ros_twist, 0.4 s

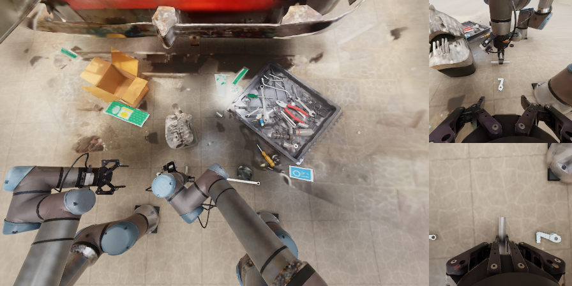R 239 119 38, 0 0 -100, 0 100 0, 16. L 243 372 156, -1 -58 -81, -100 2 0, 88. Camera 317 -63 819, 16 4 -99, 5 -100 -3

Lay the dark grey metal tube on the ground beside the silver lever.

right_twist: {linear: {x: 0.000, y: -0.001, z: -0.011}, angular: {x: 0.00, y: 0.01, z: 0.00}}
right_gripper: {position: 0.000}
left_twist: {linear: {x: 0.000, y: 0.000, z: 0.000}, angular: {x: 0.00, y: 0.00, z: 0.00}}
left_gripper: {position: 0.087}
